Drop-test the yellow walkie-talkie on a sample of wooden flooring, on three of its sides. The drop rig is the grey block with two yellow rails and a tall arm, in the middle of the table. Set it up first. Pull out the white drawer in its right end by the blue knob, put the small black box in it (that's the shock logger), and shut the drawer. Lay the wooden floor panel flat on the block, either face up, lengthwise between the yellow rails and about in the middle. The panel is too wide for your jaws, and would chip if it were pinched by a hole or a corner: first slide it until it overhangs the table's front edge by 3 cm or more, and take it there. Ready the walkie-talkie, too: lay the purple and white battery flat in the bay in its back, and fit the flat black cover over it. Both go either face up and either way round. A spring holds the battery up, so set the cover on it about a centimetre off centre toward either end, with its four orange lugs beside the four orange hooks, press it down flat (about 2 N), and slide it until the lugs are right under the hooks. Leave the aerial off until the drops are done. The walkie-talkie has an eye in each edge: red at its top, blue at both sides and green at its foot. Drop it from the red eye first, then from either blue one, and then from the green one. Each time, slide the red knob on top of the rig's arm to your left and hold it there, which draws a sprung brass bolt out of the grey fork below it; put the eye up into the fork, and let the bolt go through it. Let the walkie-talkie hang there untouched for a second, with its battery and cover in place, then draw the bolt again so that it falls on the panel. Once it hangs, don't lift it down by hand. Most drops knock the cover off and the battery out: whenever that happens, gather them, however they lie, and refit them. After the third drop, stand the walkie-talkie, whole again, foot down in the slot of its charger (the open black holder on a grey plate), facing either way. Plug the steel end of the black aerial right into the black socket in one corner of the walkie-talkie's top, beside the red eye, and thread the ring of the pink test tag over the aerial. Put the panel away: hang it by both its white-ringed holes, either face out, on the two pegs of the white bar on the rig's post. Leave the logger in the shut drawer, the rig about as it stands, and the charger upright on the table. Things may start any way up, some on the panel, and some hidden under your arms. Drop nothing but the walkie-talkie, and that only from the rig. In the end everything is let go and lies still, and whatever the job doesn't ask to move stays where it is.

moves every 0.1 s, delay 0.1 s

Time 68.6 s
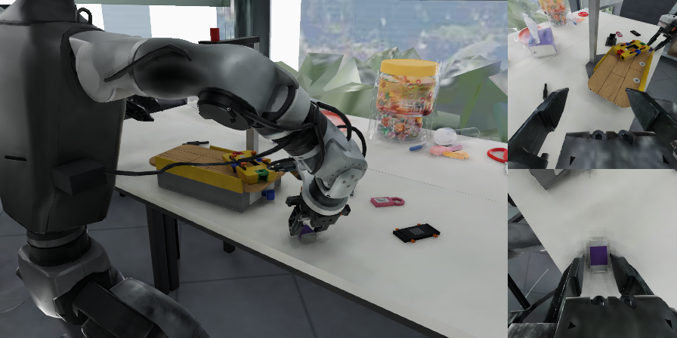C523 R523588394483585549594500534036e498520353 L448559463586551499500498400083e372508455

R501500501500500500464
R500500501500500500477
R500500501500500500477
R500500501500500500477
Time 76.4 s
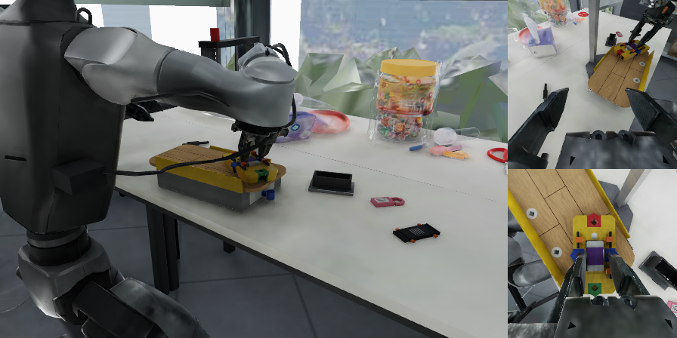C523 R501569430479586546589497546031e504525367 L448559463586551499500498400083e372508455

R523483489502518500505
R528491487502521501507
R530491488502521500505
R532492488502522499506
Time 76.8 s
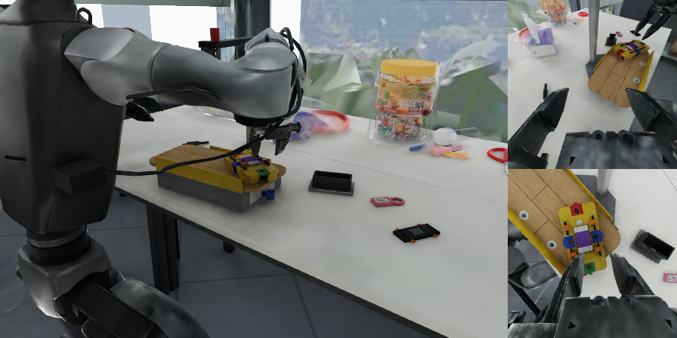C523 R509565424488587549596498527038e503522362 L448559463586551499500498400083e372508455

R532493487502522499500
R532495487503523499506
R533496487503523499505
R533497487503523499507
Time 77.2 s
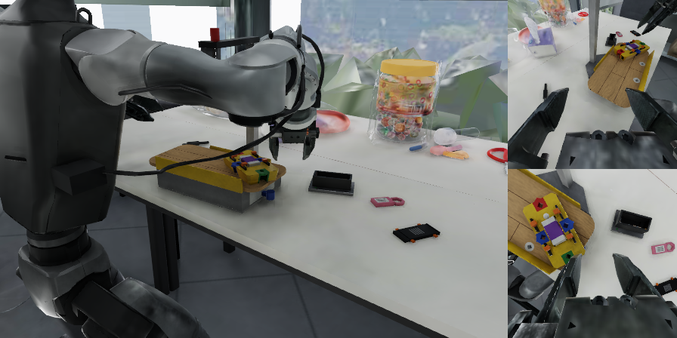C523 R519565419503586550600497500045e501520359 L448559463586551499500498400083e372508455

R534497486502522499505
R533499485502522499506
R533500486502523499500e500511500
R532502486502523500506e500513502
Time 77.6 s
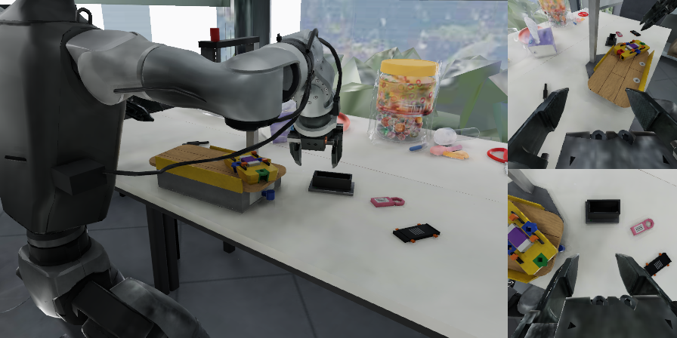C523 R530567413517586549596496473053e501522358 L448559463586551499500498400083e372508455

R533501485501523499500
R534502482500523499500
R532503484501522499500
R532504483502522499500
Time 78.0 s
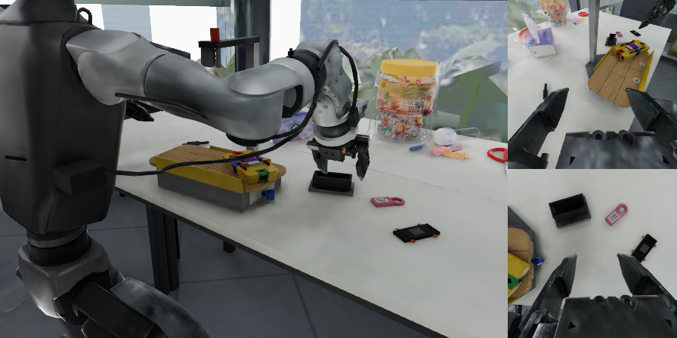C523 R541569407530586542585496447058e501526359 L448559463586551499500498400083e372508455

R532505483502522499500
R533506484501523499500
R534507484501523498500
R531509482500521498500
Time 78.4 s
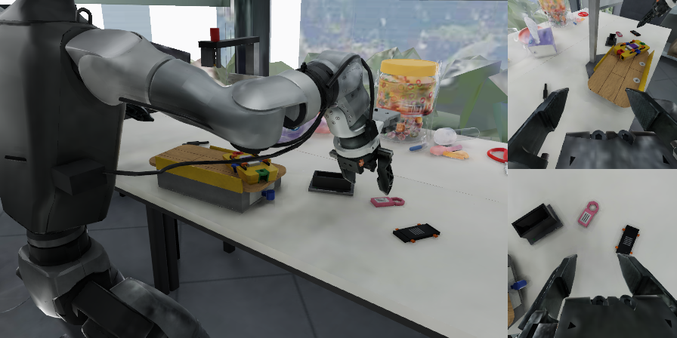C523 R551573402540585534568498426058e502529363 L448559463586551499500498400083e372508455

R527509483500518499500
R523507487500515499500
R515503491499509498500
R512503492499507498500
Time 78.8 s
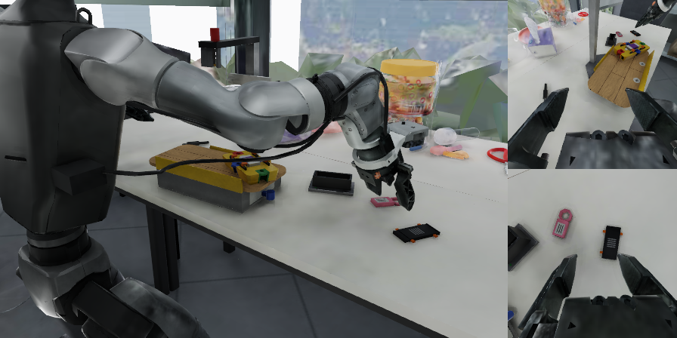C523 R559577398546585525551498414058e503531367 L448559463586551499500498400083e372508455

R512501494500506498500
R512502494500507499500
R511501495500506499500
R509501496500505499500
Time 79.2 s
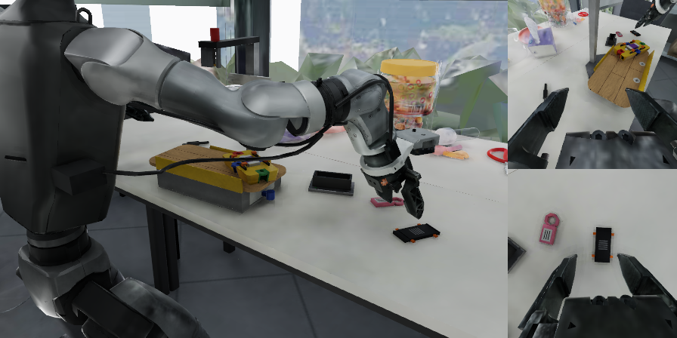C523 R562578395548585520543497410058e504531370 L448559463586551499500498400083e372508455

R509501496500505498500
R509500497500504498500
R509499498500504498500
R506498498
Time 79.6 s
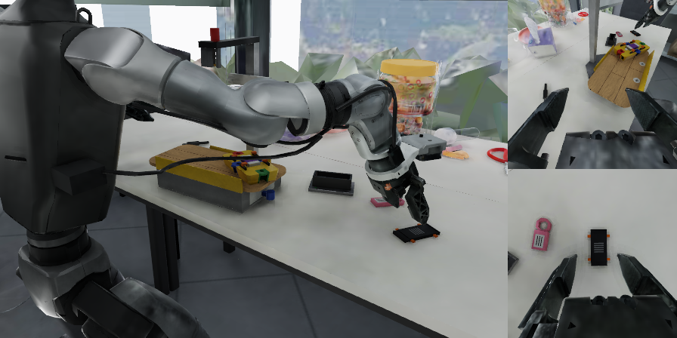C523 R564580394550585517537497407058e504531372 L448559463586551499500498400083e372508455

R503498499
R503496501
R503495502
R503495502
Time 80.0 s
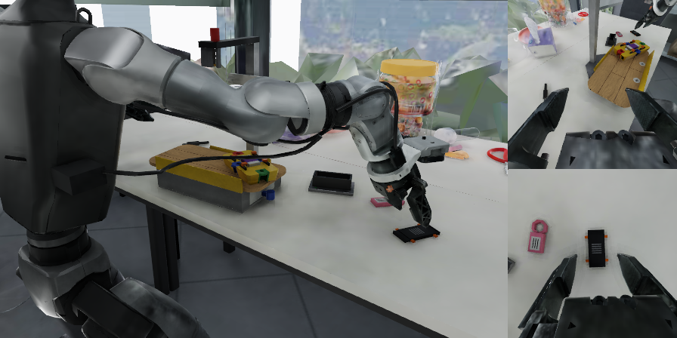C523 R564580393550585516536497407058e504531373 L448559463586551499500498400083e372508455

R502496500
R502497500
R501498501
hold
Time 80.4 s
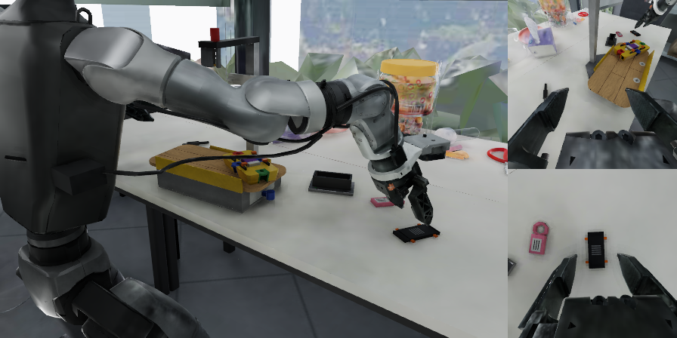C523 R565580393551585516536496407058e504531373 L448559463586551499500498400083e372508455

hold
hold
hold
hold
R502507500500500500482
